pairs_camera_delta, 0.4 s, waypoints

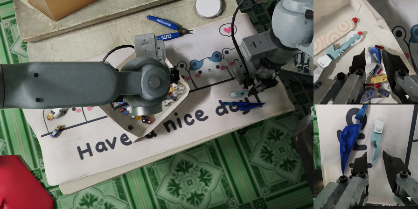R 232 -35 1023, -12 42 90, -34 -87 36, 21. L 21 -76 1028, 15 -11 98, 98 -9 -16, 22. Camera 980, 0 -30 -95

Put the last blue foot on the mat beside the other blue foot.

R: rotation rx=-0.1 ry=+0.1 rz=+0.0 grip=+2 | L: position x=+2 y=+1 z=+4 rotation rx=+0.0 ry=+0.2 rz=+0.1 grip=+1
